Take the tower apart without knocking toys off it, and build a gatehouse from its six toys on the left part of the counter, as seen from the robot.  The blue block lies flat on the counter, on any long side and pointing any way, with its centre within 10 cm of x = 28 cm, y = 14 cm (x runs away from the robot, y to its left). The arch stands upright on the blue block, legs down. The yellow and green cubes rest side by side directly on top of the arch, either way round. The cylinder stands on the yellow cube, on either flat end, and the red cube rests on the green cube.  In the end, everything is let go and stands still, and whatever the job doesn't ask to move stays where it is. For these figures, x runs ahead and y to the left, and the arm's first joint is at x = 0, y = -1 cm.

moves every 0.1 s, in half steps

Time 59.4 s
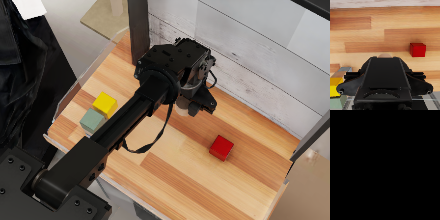C569 R505669317502600505418499558029

R365442510502492498490
R373458507502490498490
R383470506502490498490
R411490506502492498490
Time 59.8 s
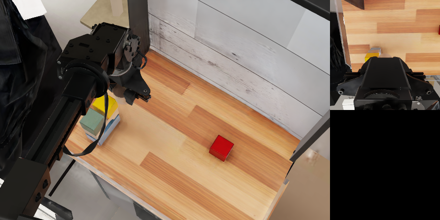C569 R482663319502600506417498556029

R433504506502492498490
R462530501496496502490
R480550498491498505490
R490534499494500503490
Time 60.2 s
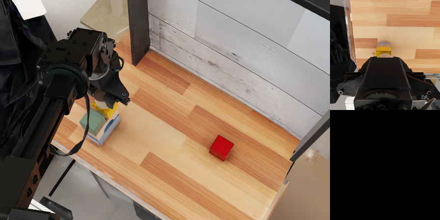C569 R476668318501600503416500554029

R494514499
R496500504
R494498501
R494498501
R496498502
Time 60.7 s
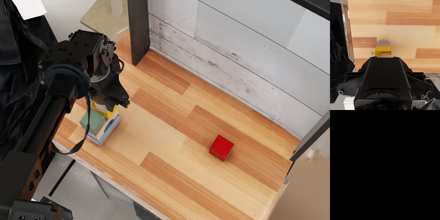C569 R476669318501600501416500554029

R496498502
hold
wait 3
R501498508502500500490
R503496516504500500490
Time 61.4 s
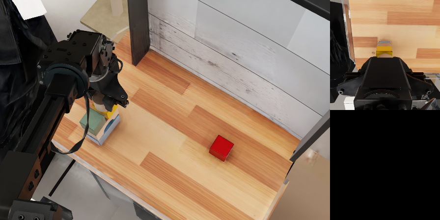C569 R475669318501600501416500554029

R503498510
R502500504
R502500504500500498515
R502500502500500500515
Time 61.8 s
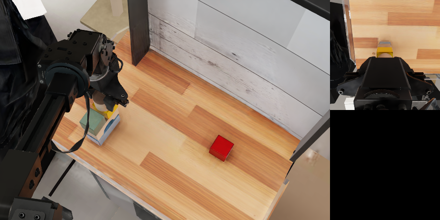C569 R475669318501600502416500554037

R502500504500500500510
R502500504
hold
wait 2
R502470496504500498510
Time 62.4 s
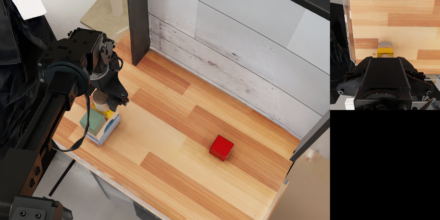C569 R475669319501600502416500554045

R505440492508502499510
R519428492506500499505
R529422489502496496500
R560458479
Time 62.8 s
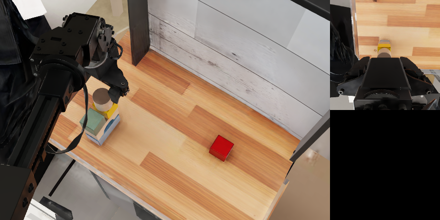C569 R477658319501600505414498552052

R589490470
R612532460494508499500
R620562457490508501500
R616570456492508503500
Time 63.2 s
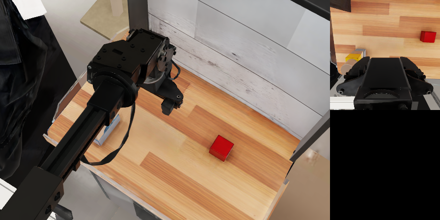C569 R498662314502600505414499551052

R611576454492508503500
R606570457496508502500
R600568461498506502500
R579566467498506502500
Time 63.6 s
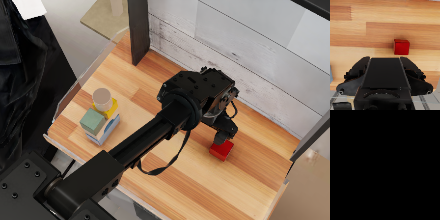C569 R517676307501600502415500552052

R558562475500508504500
R532548483498506504500
R512540483496504504500
R503522490
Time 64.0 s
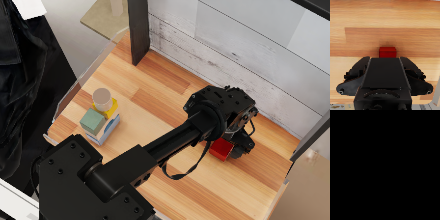C569 R523685305500600501416500554052

R501508492
R503502494
R503500494
R501502494
R503500494
R502500496
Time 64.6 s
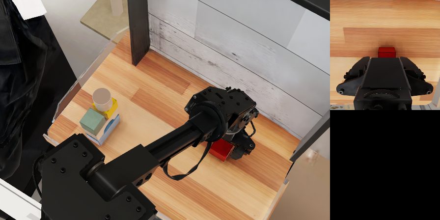C569 R523685305500600501416500554052

hold
hold
hold
R500512498
R502524498
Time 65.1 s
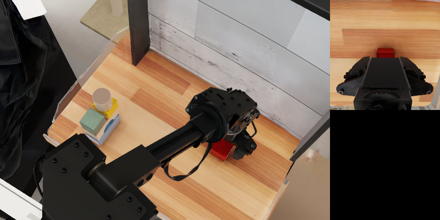C569 R524686305501600502416500554052

R500532498
R496536496
R496526496
R496518496
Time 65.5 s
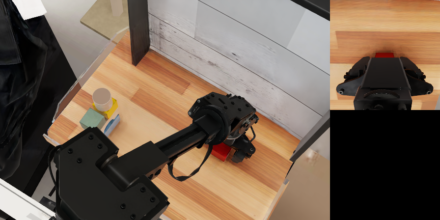C569 R524691305501600502416500554052

R496510498498502500467
R496506498498502500467
R496504498500500500481
R496504498500500500489
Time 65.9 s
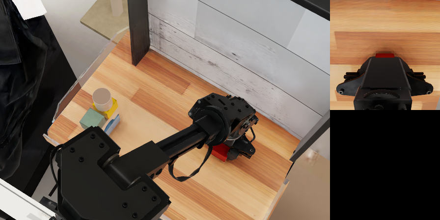C569 R524691305502600502416500554031

R496502498498500500489
R496504498498500502489
R495466506504498498490
R497426516509496493490
R465412509503498494490
R435400506
R405406512
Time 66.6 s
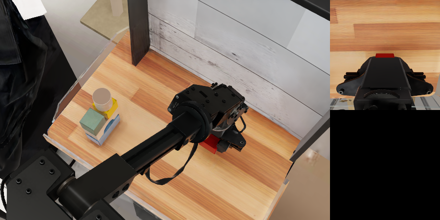C569 R516677305503600504418500557031

R390412518502494498490
R384418520502492498490
R380426517502492498490
R378432519504492498490
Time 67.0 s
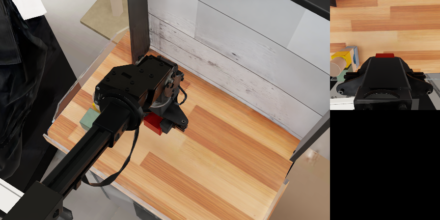C569 R494663308502600505418499557031

R378432519504492496490
R390448514502490498490
R404462514504488498490
R431502508498492502490
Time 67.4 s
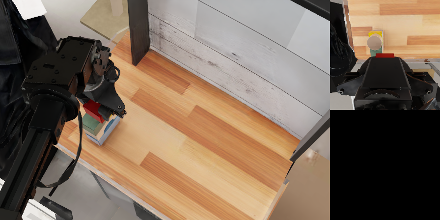C569 R474656310501600504417499556031

R451534506492494503490
R476556502492498501490
R490568499
R496556498
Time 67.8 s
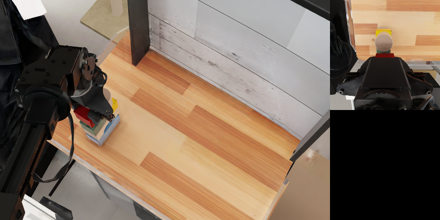C569 R471666311501600502416500554031

R496540498
R496518500
R496504500
R494500501
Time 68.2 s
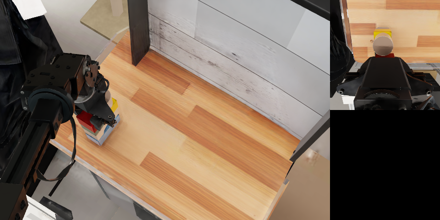C569 R471669310501600502416500554031

R496498502
R496498502
R496498502
hold
hold
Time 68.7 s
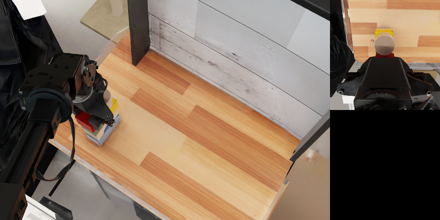C569 R470669310501600502416500554031

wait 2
R501498508502500500490
R501496516504500500490
R501500510
R501498508
R500498504502500500514
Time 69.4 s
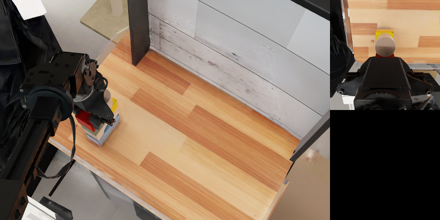C569 R470670311501600501416501554032

R500498504502500500513
R502498504502500500508
R502500504
R500498504
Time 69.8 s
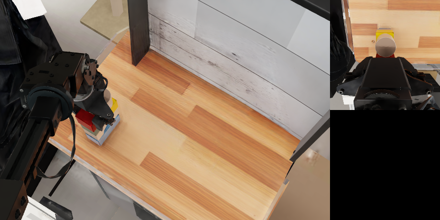C569 R470670311501600502416500554042

hold
R504476498504498500511
R507448495508498501511
R519434486504500498505
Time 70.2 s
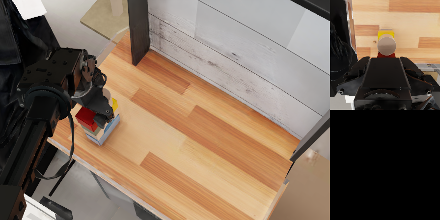C569 R470665311501600504415499553052

R530420479504498496500
R541426474
R543432470504504496500
R539452471504504496500
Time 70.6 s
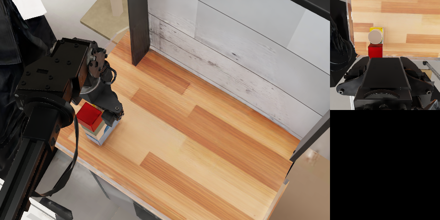C569 R476652307501600506415498553052

R532470475
R524512484492504499500
R515544493486502501500
R509534495488500501500
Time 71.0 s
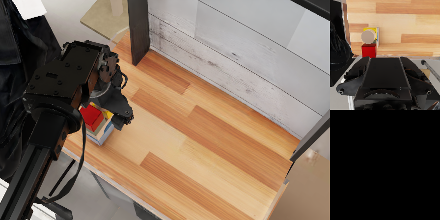C569 R478652306501600505416498553052

R507516493492500499500
R507506493
R507504493
R507504493
R507504493
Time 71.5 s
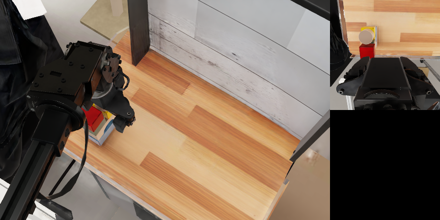C569 R479653306501600503416499554052

R502502496
hold
hold
hold
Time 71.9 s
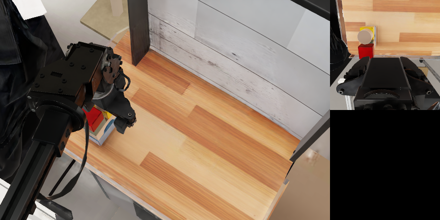C569 R479653305501600502416500554052

hold
hold
hold
hold
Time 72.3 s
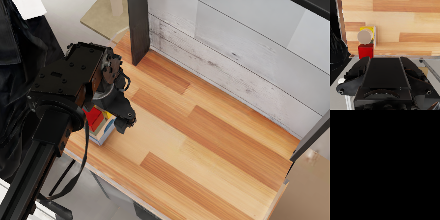C569 R479653305501600502416500554052

hold
hold
hold
hold
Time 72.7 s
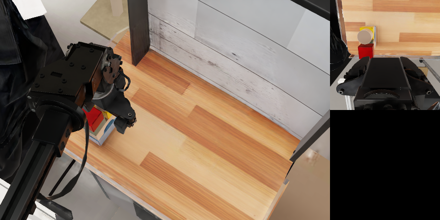C569 R479653305501600502416500554052

done
